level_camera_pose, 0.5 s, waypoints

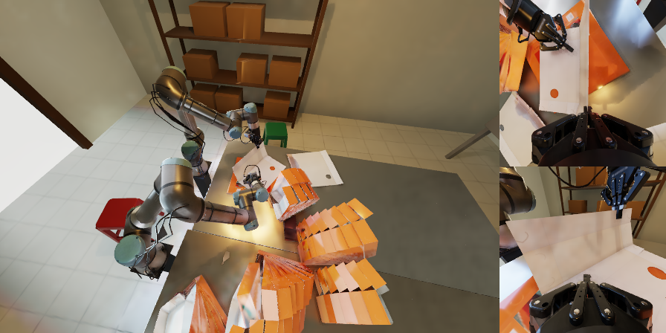R 5 982 661, -22 57 79, 96 -1 27, 0. L 62 882 860, 18 97 -15, -75 24 62, 2. Camera 1016, 0 79 61, 100 0 0
R501745415478557579596499527000 L515721465518597485425524562002

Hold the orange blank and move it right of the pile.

R501745415478557579596500527000 L524718458502600499423502563000
